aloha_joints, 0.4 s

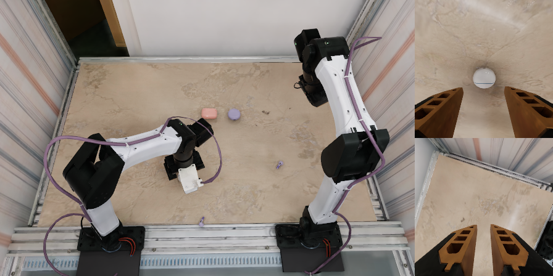R joints 7 105 113 -90 22 76, 360 -325 249, 18 -37 -91, -94 -33 -5, 19. L joints -48 100 66 -57 0 110, 203 80 60, 0 1 -100, -36 93 1, 62. Camera -177 17 950, 49 -1 -87, -2 -100 1
[-0.836, 1.748, 1.158, -0.993, 0.006, 1.920, 0.67, 0.122, 1.831, 1.969, -1.568, 0.389, 1.324, 0.20]

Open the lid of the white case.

[-0.898, 1.733, 1.162, -1.035, -0.103, 1.492, 0.67, 0.122, 1.831, 1.969, -1.568, 0.389, 1.324, 0.20]
